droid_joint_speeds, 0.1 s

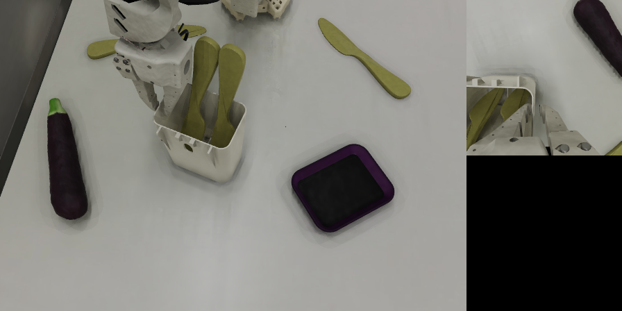R joints 28 22 -32 89 -82, 227 -127 102, 17 -9 -98, -39 -92 2, 8. Camera 479 -40 495, -43 0 -90, 2 100 -1

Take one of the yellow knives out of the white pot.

[0.01, 0.12, -0.33, 0.13, 0.46, 0.86]
